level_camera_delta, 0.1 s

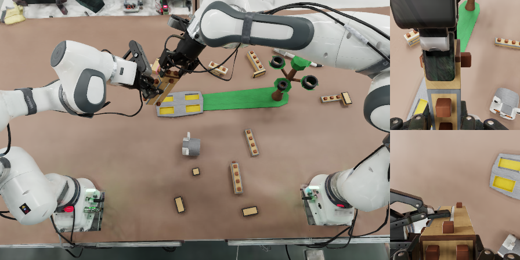R -95 698 461, -56 77 -30, 73 63 25, 63. L -143 742 439, 54 82 18, 39 -6 -92, 31. Camera 1032, -1 94 35, 100 1 0

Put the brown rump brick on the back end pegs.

R502501500500501501523 L500500500500500500469
